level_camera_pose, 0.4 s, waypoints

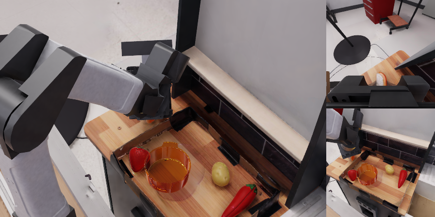R -29 762 653, -6 65 75, 100 0 7, 28. Camera 784, 0 76 65, 100 0 0
R493690413494565575600500507028

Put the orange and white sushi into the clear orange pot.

R493685413494565576600500508000
